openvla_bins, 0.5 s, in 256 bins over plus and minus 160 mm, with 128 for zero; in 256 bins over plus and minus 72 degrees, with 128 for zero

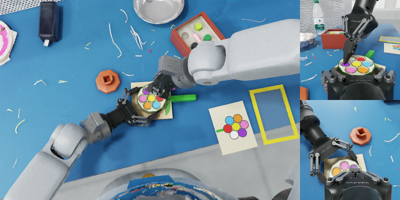R -10 -31 1022, -50 18 85, 10 -96 26, 0. L 10 -5 1039, 79 -41 46, 55 80 -22, 90. Camera 1021, 0 -27 -96

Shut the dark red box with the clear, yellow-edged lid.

163 131 96 146 129 143 85 128 128 128 128 128 128 124
